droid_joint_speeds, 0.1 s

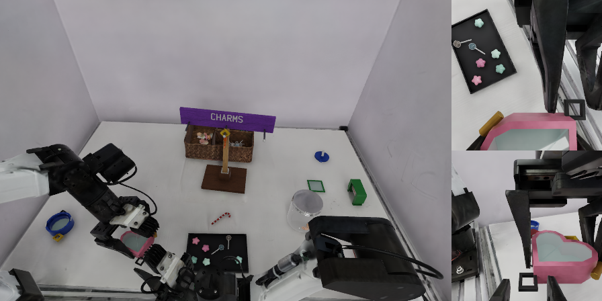R joints 89 125 60 62 24 -1, 78 155 142, 42 91 -5, 91 -42 4, 30. L joints -40 73 54 -58 31 71, 133 177 148, -18 -51 -84, -91 41 -5, 67. Camera -163 -11 691, 75 0 -67, 2 -100 2

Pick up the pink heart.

[0.00, 0.00, 0.00, 0.00, 0.00, 0.00, 0.96, 0.00, 0.00, 0.00, 0.00, 0.00, 0.00, 0.33]
